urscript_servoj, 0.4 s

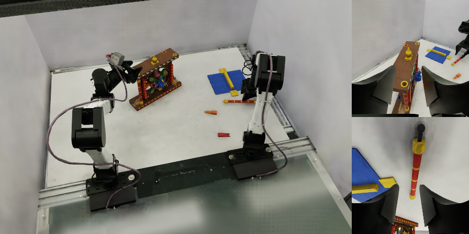R joints -22 107 71 -51 0 79, 321 -404 45, 3 -3 -100, -98 21 -4, 39. L joints -11 79 41 52 40 -9, 377 122 302, 62 -76 18, -78 -63 -1, 50. Camera -595 162 1148, 61 -14 -78, -22 -98 0
servoj([-0.3891, 1.8666, 1.2326, -0.8977, 0.0063, 1.3835]) # right
rq_move(137) # right
servoj([-0.1858, 1.3824, 0.7199, 0.9096, 0.6998, -0.1517]) # left
rq_move(106) # left

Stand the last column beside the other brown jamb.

servoj([-0.3990, 1.8669, 1.2217, -0.9260, -0.0075, 1.4037]) # right
servoj([-0.1845, 1.3827, 0.7197, 0.8999, 0.7037, -0.1516]) # left
rq_move(105) # left
